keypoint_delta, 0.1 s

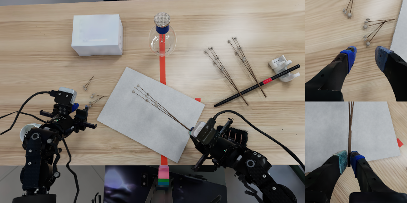R 80 635 40, -57 69 45, 62 0 78, 3. L -261 650 119, 13 81 57, 97 2 -25, 28. Camera 701, -5 98 20, 100 6 0

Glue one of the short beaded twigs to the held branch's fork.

R500500500503500504497500497 L502507501505499499497499502
